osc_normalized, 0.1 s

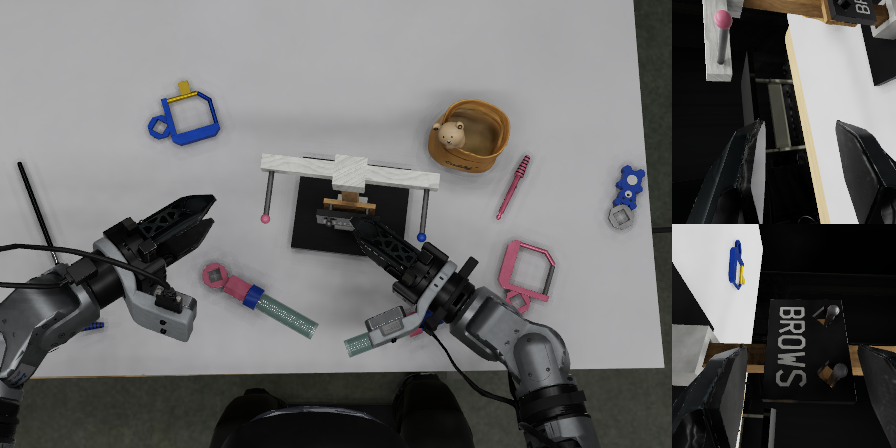R 272 -27 109, 61 79 -5, 1 5 100, 61. L 274 126 195, 57 -76 -31, -31 15 -94, 39. Camera 109 0 1028, 18 0 -98, -1 -100 0

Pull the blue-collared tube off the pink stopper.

[-0.031, -0.042, 0.004, 0.000, 0.000, 0.000, -0.53, -0.026, 0.001, -0.079, 0.072, 0.156, -0.021, 0.00]
